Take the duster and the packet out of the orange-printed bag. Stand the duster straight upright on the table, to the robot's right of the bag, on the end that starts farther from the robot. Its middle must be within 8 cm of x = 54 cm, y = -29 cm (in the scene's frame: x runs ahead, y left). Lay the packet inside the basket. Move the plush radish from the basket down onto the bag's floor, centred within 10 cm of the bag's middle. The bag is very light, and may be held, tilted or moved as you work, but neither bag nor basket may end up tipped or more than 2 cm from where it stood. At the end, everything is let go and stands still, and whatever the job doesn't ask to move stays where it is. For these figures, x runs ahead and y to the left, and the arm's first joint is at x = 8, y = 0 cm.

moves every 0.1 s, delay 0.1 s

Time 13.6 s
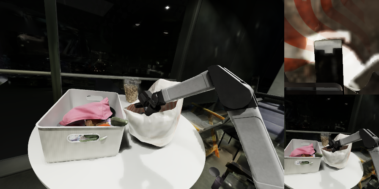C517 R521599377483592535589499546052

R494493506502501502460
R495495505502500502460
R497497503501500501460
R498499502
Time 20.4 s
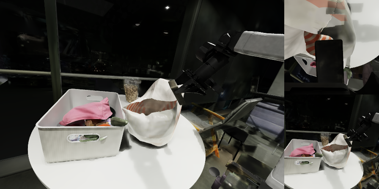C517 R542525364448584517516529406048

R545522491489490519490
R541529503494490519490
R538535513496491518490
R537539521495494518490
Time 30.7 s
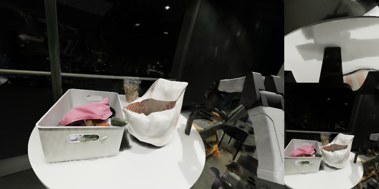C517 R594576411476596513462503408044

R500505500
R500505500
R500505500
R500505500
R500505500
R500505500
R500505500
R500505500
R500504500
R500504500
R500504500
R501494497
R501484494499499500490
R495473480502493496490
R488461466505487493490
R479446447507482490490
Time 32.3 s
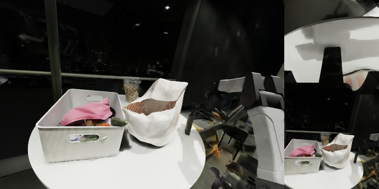C517 R594576410476596513464504407044

R473431434509478487490
R471417436514476487490
R473410438517476488490
R476416437516476489490
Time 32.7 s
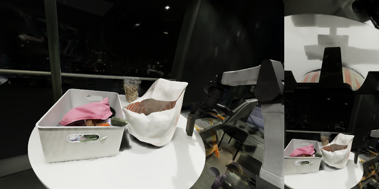C517 R585565393483598513486511402044

R476425433513476489490
R475432431512476489490
R474435429512476490490
R474435430514474490490
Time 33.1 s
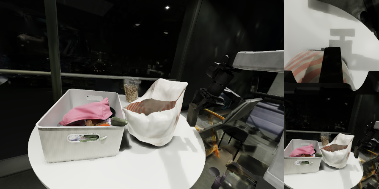C517 R574545379488596524513525404044

R474435433516473491490
R471435441520470491490
R469434450524468492490
R466441460525466490490
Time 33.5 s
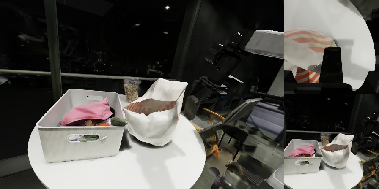C517 R561531363487594532545535418044

R466448468524465488490
R466461480523465484490
R466473492520465480490
R468490503518466475490
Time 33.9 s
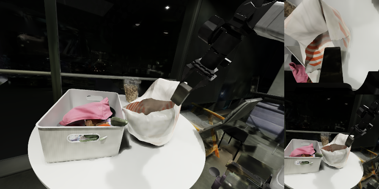C517 R544520355480586546576543452044

R470498510517467472490
R477500511516469473490
R481496514515471476490
R487493514514475480490
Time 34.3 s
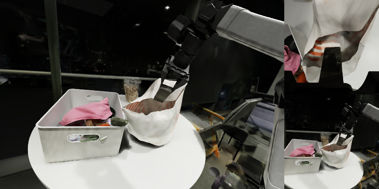C517 R528526359486586550597523488044

R491492514512479482490
R495490510510484486490
R496487508509487490490
R504483501506492495490
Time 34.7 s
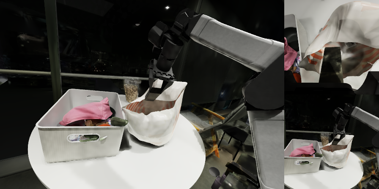C517 R519532365491584554599504511044

R509478497505495498490
R511475495505498501490
R511474494504499502490
R510476493504500502490
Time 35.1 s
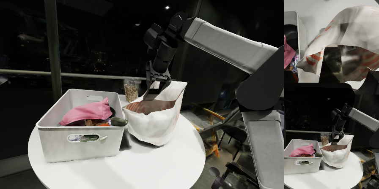C517 R518533367492583555599499516044

R510476493504500503490
R509478493503500503490
R509480493503500503490
R507481494502500503490
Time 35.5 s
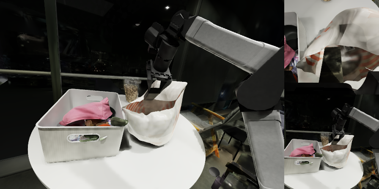C517 R519532366492583556599498516044

R505484496502500503490
R502492498
hold
R499506500
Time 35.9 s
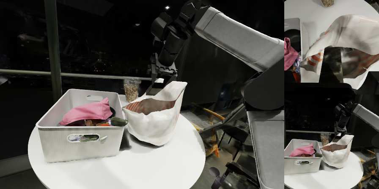C517 R521525365489580558599502516044

R499507501
R499507501
R499507501
R499507501
R499507500
R498506501
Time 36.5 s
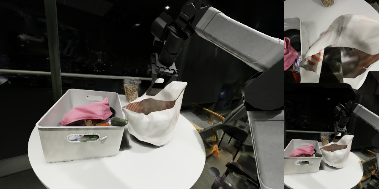C517 R521526365489581558599501516044

R498504501
R498501501
R498501501
R496510502498499501490
R495519504495498502490
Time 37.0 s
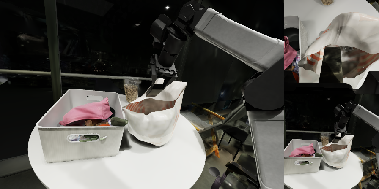C517 R522527365490581557599500516044

R495535508492497502490
R493539513492496505490
R493537523496496507490
R491530529501494510490
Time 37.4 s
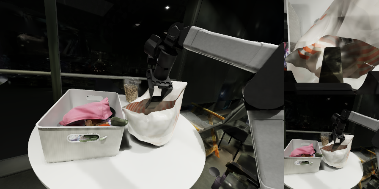C517 R523543365497588546598494518044

R487521533507493510490
R486516535511492510490
R486511535513491508490
R489510535514490506490
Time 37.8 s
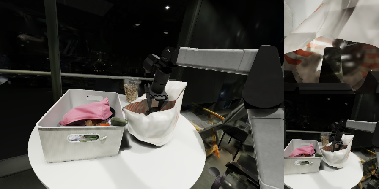C517 R524558372496589544597493523044

R493509534514491503490
R497510534515493501490
R503510532515498497490
R508512530515502494490
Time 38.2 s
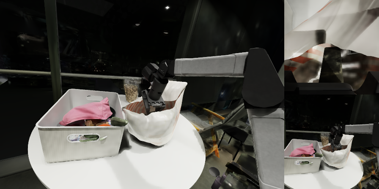C517 R524567377494587550594489531044

R513513526514509491490
R516518521512514489490
R518523515510519488490
R520527510509523488490
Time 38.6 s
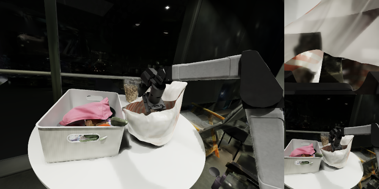C517 R528571383505581558594477524044

R518526508511525491490
R517522507512527493490
R515518510515527496490
R513516514516526498490
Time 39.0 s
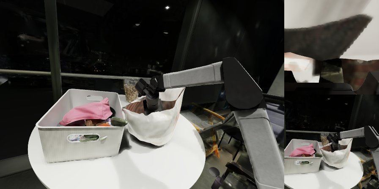C517 R533579385526575562594467501044

R509512520519525503490
R506509524521523506490
R502506530522521512490
R498506535523519516490
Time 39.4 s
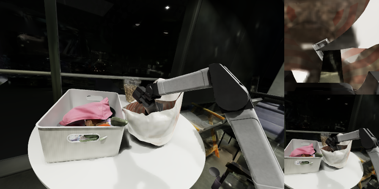C517 R537584388540566564592467477044

R495506539522517521490
R496507540520515525490
R495505537518512528490
R492500535516509530490
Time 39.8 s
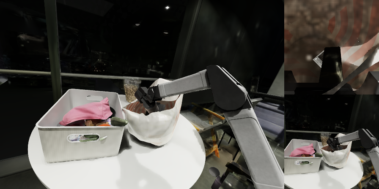C517 R537586396539561569591487460044

R487490531515507534490
R484481528515505537490
R483477523514507539490
R483475522513509540490
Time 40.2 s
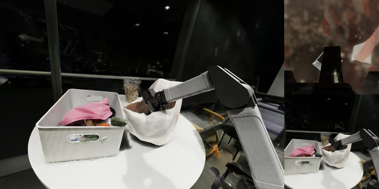C517 R538589403532561572587512451043

R482473520513512541490
R483472518513514542490
R484469515512516543490
R485467514512518544490
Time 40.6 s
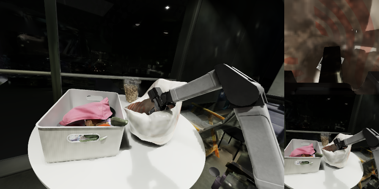C517 R537587407523563574572540443043

R486468513510516540490
R488470511508514535490
R489473510506509526490
R490477507505506519490
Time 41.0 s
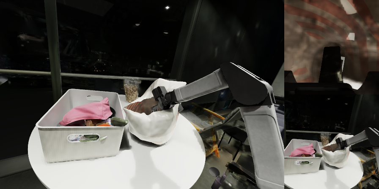C517 R536583409517565574547561436043

R491478506505503514490
R492479505505501511490
R493480505504500510490
R493480504504500509490
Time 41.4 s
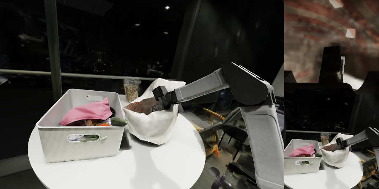C517 R536583409516565574541564435043

R495481505504500508490
R498486505504500505490
R500493504503500503490
hold
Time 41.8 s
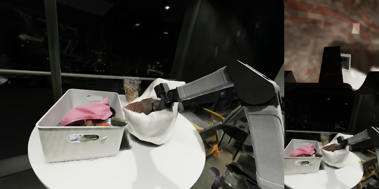C517 R534577410510563577536570438043

R501503499
R501503499
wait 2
R500501506501505505490
R500500512504510511490
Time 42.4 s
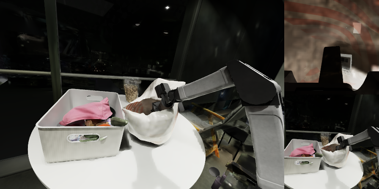C517 R534577410510563577535570438043

R501502516504513514490
R502506517504514514490
R502516514500510509490
R502524510496506504490
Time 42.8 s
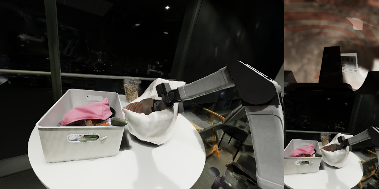C517 R534575414509561579519577439043

R501526507495503500490
R500521506496501499490
R498514505497501499490
R497511505
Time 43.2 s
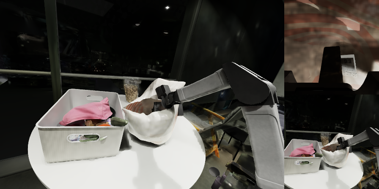C517 R535578415511562578515576437043

R497512505
R498513504
R499514501497500498490
R501511499497500498490
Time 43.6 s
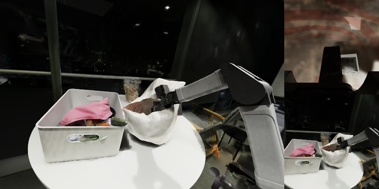C517 R534579416510562578514577437043

R501506498
R501502499
R501501499
R501502499
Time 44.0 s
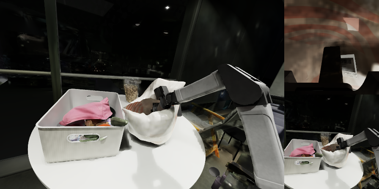C517 R534580416511563577515575436043

hold
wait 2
R497502492495497501490
R493503485489494502490
R490501480486493504490
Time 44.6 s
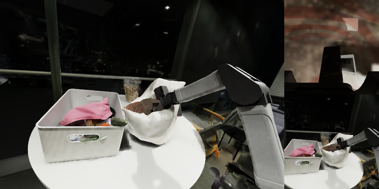C517 R534581416511564576515574435043

R488499477485492505490
R489498476486494507490
R489496475487495509490
R491497477489496507490
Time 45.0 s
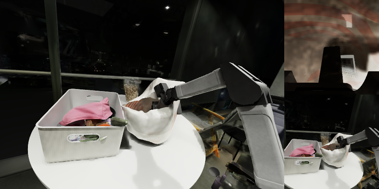C517 R532579414507570571515570430043

R492498478491496506490
R493499479492496504490
R495500481493496503490
R496500481493496503490
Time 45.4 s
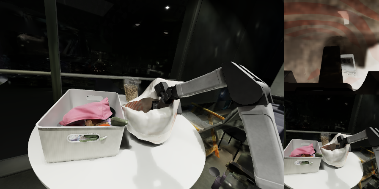C517 R531579414504572569512569428043

R496500481493496503490
R497501483494496502490
R499503488496498501490
R501504493
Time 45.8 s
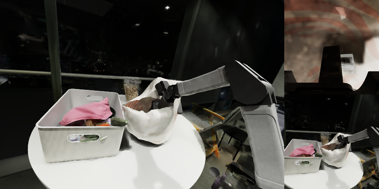C517 R530577411500575566512566425043

R502505496
R502505498
R502505498
R502505499
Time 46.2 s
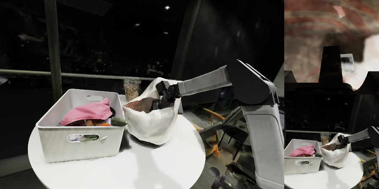C517 R530577409499576565512565425043

R502505499
R501504500
R501504500
R501504500
R501504500
R501504500
R501504500
R501504500
R501504500
R501503500
R501503500
R501503500
R501503500
R501503500
R500500503504502498490
R499496506509503497490
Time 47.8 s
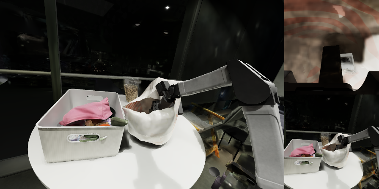C517 R530578409499576565512565425043

R497493507512504497490
R496489510514505498490
R491486513514504502490
R487484517515503506490
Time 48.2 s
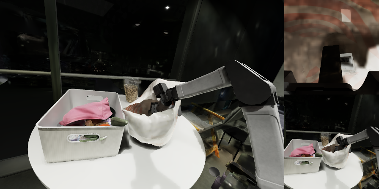C517 R529579408504572570514569429043

R485485518513502508490
R482486517511501510490
R483486516510500509490
R485486515509500508490
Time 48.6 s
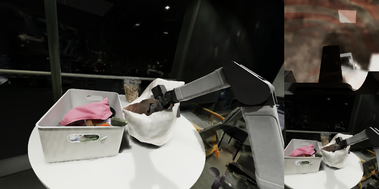C517 R528580409504568573513572432043

R487485513508500507490
R487485513507500507490
R488485513507500507490
R488485513507500507490
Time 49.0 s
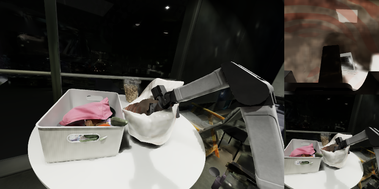C517 R527580409503567574513573433043

R489485512507500507490
R490485510506500506490
R493486509505500505490
R495486507504500504490
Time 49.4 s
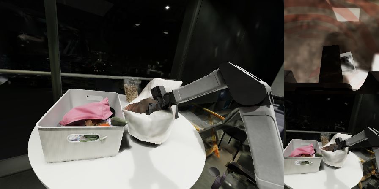C517 R525580410502566575510575435043

R496487506504500503490
R497488506503500502490
R499489505503501501490
R499490504
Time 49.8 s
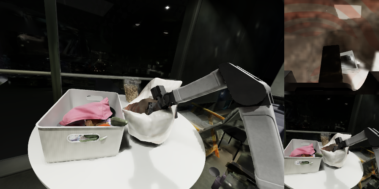C517 R524579411499565576509576436043

R500492503
R501494502
R501495502
R501496501
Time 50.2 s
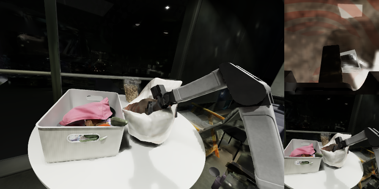C517 R524578412499564577508577436043

R501496501
R502498500
R502498500
R502498500
R502499500
R502499500
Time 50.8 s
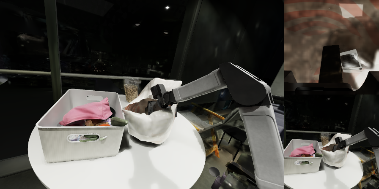C517 R523577412499563577508577437043

R502499500
hold
hold
hold
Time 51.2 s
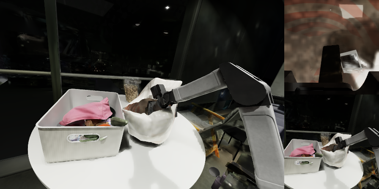C517 R524577412500563577508577437043

R500500502498499501490
R500500504497498502490
R499505506497498502490
R498515505496498502490
R500520502495498501490
R501523501494498501490
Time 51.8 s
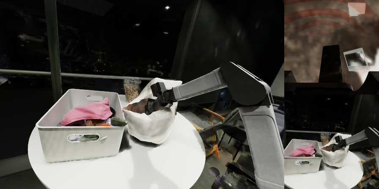C517 R522574414498561579507579439043

R501522494491497500490
R502521488488496499490
R502519484486495499490
R504517481484495499490
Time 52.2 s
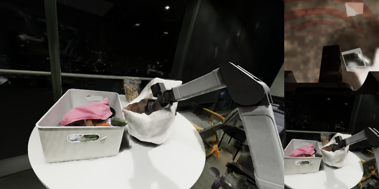C517 R522576413498564577507577436043

R505512481484494500490
R506507482485494502490
R506502482487495502490
R505498482489494502490
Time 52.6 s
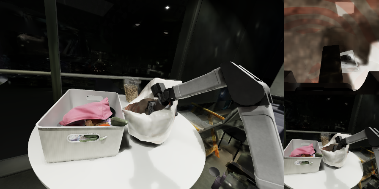C517 R523578410496571570510570429043

R504497484491495502490
R503498486493496502490
R503499489494497501490
R503499491495497501490
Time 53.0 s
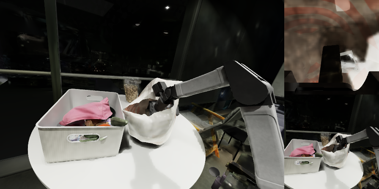C517 R524578408495574567511567427043

R503500491495497501490
R503499491495497501490
R503500492495497501490
R502501495497498500490
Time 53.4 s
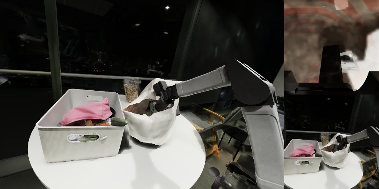C517 R524577407493575565511566425043

R501502497
R500502498
R500502499
R500502499
